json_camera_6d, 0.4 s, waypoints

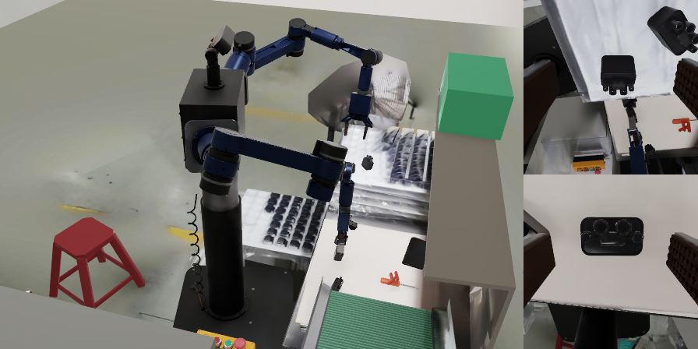R 299 266 1895, 0 83 56, -16 56 -81, 69. L 389 -158 2088, -11 94 32, 91 22 -34, 70. Base. Camera 1352, 0 -83 -56
{"right": {"position": [0.299, 0.266, 1.895], "rotation": [0.988, 0.085, -0.133, -0.158, 0.558, -0.815], "gripper": 0.069}, "left": {"position": [0.389, -0.158, 2.088], "rotation": [0.388, -0.257, 0.885, 0.915, 0.224, -0.336], "gripper": 0.070}, "base": [0.000, 0.000, 0.000]}

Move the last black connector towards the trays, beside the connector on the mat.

{"right": {"position": [0.287, 0.256, 1.834], "rotation": [0.988, 0.086, -0.130, -0.156, 0.558, -0.815], "gripper": 0.071}, "left": {"position": [0.389, -0.158, 2.088], "rotation": [0.387, -0.257, 0.885, 0.915, 0.224, -0.335], "gripper": 0.071}, "base": [0.000, 0.000, 0.000]}
